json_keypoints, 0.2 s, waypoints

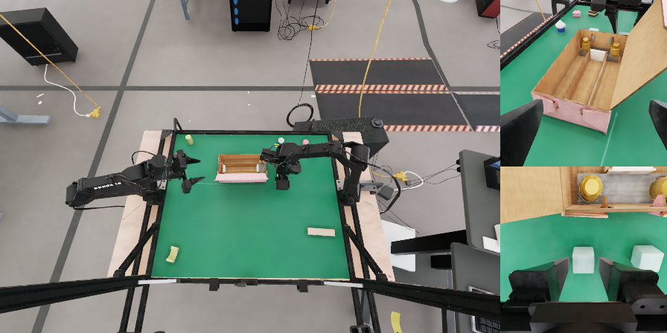R 98 -138 35, 0 1 -100, 100 1 0, 39. L 79 225 154, 29 -86 -42, -95 -32 0, 79. Camera -302 -5 1027, 41 1 -91, 1 -100 -1
{"right": {"points": [98.5, -139.7, 155.2, 68.7, -138.7, 35.3, 127.6, -138.2, 35.1]}, "left": {"points": [43.9, 328.1, 203.8, 32.2, 209.0, 153.7, 125.7, 240.6, 153.9]}}

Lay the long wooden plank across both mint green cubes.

{"right": {"points": [90.3, -144.8, 185.2, 60.4, -148.4, 65.3, 119.4, -139.8, 65.2]}, "left": {"points": [43.8, 328.0, 203.9, 31.8, 208.9, 153.7, 125.5, 240.5, 153.9]}}
